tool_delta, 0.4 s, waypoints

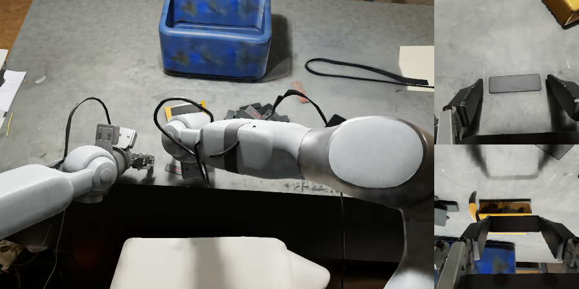R -60 782 541, -13 80 59, -98 -1 -21, 62. L -189 844 514, 10 81 58, 99 0 -17, 77. Camera 850, 3 83 55, 100 -4 0

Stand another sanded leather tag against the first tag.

R505499522501500500490 L497499500500499501476
